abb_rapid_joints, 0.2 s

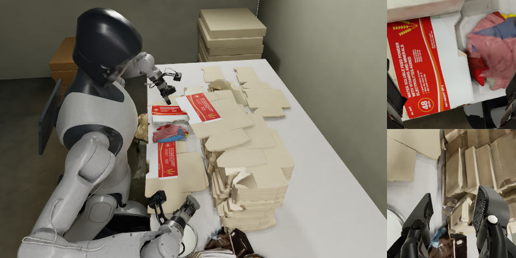R joints -138 -30 137 -113 -107 -35 -56, 312 -302 150, 42 85 -30, 64 -5 76, 50. L joints 135 -39 -153 -134 5 0 -74, 291 403 149, 50 -19 -84, -16 -98 12, 121. Camera 254 -909 996, 9 77 -63, 99 -12 0
T_ROB_R: MoveAbsJ [-137.6,-29.9,136.7,-113.1,-107.4,-35.1,-55.6], vmax, fine, tool0;
T_ROB_R: g_MoveTo 50.3;
T_ROB_L: MoveAbsJ [135.3,-38.9,-153.3,-133.8,5.4,0.2,-74.1], vmax, fine, tool0;
T_ROB_L: g_MoveTo 120.6;

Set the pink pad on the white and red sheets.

T_ROB_R: MoveAbsJ [-138.3,-25.9,136.1,-113.0,-113.6,-29.8,-59.3], vmax, fine, tool0;
T_ROB_R: g_MoveTo 50.0;
T_ROB_L: MoveAbsJ [138.8,-34.1,-151.4,-135.5,6.0,7.0,-74.2], vmax, fine, tool0;
